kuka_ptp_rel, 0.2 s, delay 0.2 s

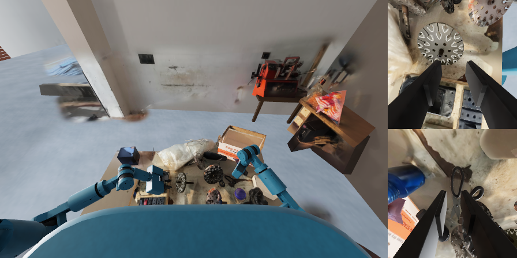R joints 123 -96 64 68 12 -95 -24, 468 -287 111, 7 8 -99, -78 63 0, 19. L joints -98 -69 147 -110 -29 64 20, 381 156 152, 11 -55 -83, -98 -20 0, 33. Torso joints 432. Base. Camera 60 1 936, 72 0 -70, -1 -100 0

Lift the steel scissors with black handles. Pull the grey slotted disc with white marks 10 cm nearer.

R: PTP_REL {A1 0.05, A2 -0.11, A3 -0.14, A4 -2.01, A5 0.00, A6 1.98, A7 -0.23}
R: GRIP(18.3)
L: PTP_REL {A1 -1.01, A2 -3.01, A3 -0.24, A4 2.34, A5 1.37, A6 3.36, A7 0.35}
L: GRIP(31.7)
